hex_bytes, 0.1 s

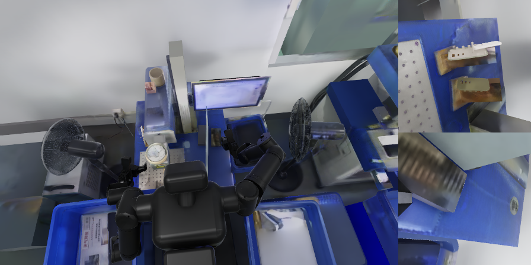R 140 1370 662, -30 64 70, 92 0 40, 0. L -414 1280 468, 16 57 81, 98 -2 -18, 107. Camera 1384, -2 89 46, 100 2 0

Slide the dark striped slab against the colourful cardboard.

8047F2807800800800FFF800800800800800800000
